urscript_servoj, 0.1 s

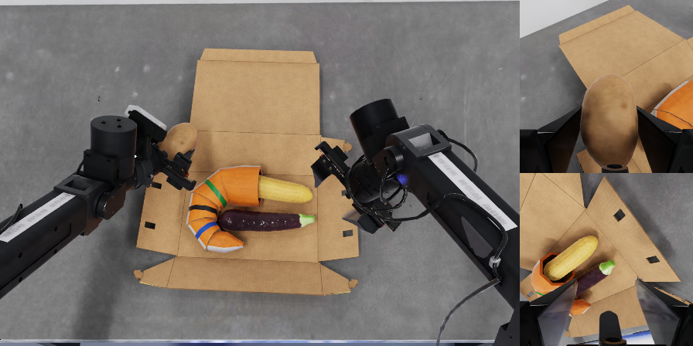R joints 22 98 76 -54 -16 66, 317 -122 105, 12 35 -93, -67 -67 -33, 65. L joints -16 92 52 4 11 16, 419 146 106, 69 -40 -60, -56 -82 -10, 56. Camera -15 -15 848, 46 2 -89, 2 -100 -1
servoj([0.3819, 1.7125, 1.3287, -0.9441, -0.2850, 1.1603]) # right
rq_move(68) # right
servoj([-0.2734, 1.6085, 0.9113, 0.0613, 0.1902, 0.2812]) # left
rq_move(92) # left

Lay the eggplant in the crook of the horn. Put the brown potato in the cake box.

servoj([0.3206, 1.6911, 1.2879, -0.9058, -0.3665, 0.9663]) # right
rq_move(64) # right
servoj([-0.3313, 1.5663, 0.8905, 0.0311, 0.2386, 0.3680]) # left
rq_move(210) # left
